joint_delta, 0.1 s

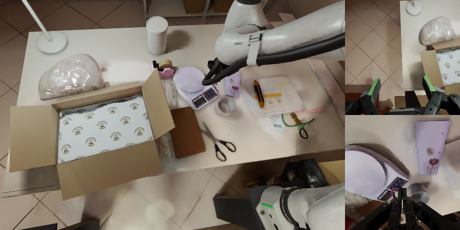R joints 9 20 5 -118 -1 132 36, 541 -347 109, -12 -2 -99, -33 -94 6, 7. L joints 5 -62 6 -159 2 127 10, 352 541 412, 49 1 -87, 1 -100 0, 91. Camera 109 -14 809, 37 -13 -92, -16 -98 8

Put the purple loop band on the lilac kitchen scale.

R517561511579500475510494 L500500500500500500500501
